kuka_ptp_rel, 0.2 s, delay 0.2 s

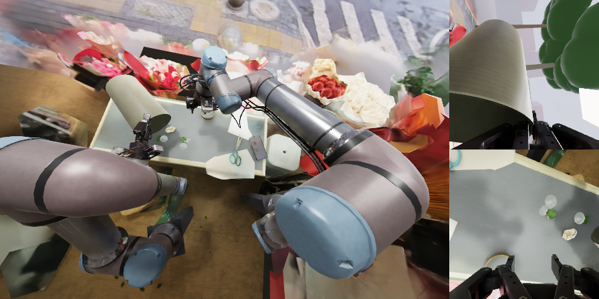R joints 104 -69 91 -118 -77 20, 580 31 161, 4 24 -97, 8 97 24, 60. L joints 68 -52 142 -278 -87 98, 530 243 249, 93 -34 15, -18 -7 98, 6. Camera 205 46 773, 24 -16 -96, -22 -97 11

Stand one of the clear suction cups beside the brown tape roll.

R: GRIP(59.8)
L: PTP_REL {A1 8.18, A2 0.03, A3 -5.39, A4 6.23, A5 -8.77, A6 -6.09}
L: GRIP(0.0)
